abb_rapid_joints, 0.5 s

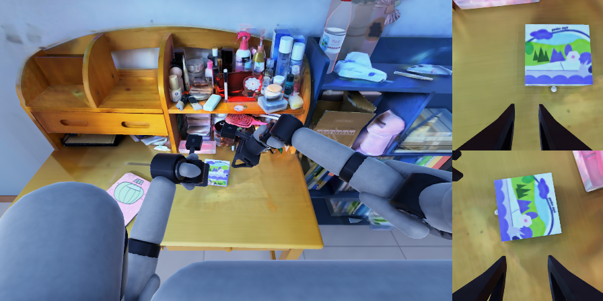R joints -29 18 -43 -89 -6 44 -49, 555 26 107, 14 51 -85, 96 -26 0, 39. L joints 12 16 -7 -127 23 73 14, 505 152 94, 57 -9 -82, -14 -99 1, 23. Torso joints 686. Base. Camera 63 62 655, 70 0 -71, 0 -100 0
T_ROB_R: MoveAbsJ [-29.2,18.5,-43.2,-88.8,-5.5,43.5,-49.1], vmax, fine, tool0;
T_ROB_R: g_MoveTo 39.0;
T_ROB_L: MoveAbsJ [11.9,16.2,-7.4,-126.7,23.0,73.0,13.9], vmax, fine, tool0;
T_ROB_L: g_MoveTo 22.9;
Set_torso [686.2];
Set_base [0.0,0.0,0.0];

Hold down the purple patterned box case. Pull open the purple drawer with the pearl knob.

T_ROB_R: MoveAbsJ [-33.6,5.8,-44.1,-68.9,-14.0,33.3,-55.7], vmax, fine, tool0;
T_ROB_R: g_MoveTo 39.2;
T_ROB_L: MoveAbsJ [25.9,16.8,-12.6,-129.3,7.5,49.9,8.9], vmax, fine, tool0;
T_ROB_L: g_MoveTo 23.7;
